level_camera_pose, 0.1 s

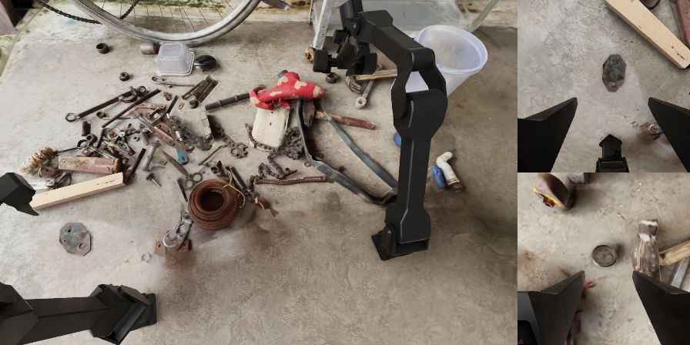R 266 594 642, 4 93 37, 100 -1 -8, 58. L -487 487 100, 2 100 -2, 61 0 79, 86. Camera 653, 0 91 42, 100 0 0
R566649410504593537600499492058 L378622275502600498561500579086

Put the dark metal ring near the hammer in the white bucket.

R566651412504592538600499491059
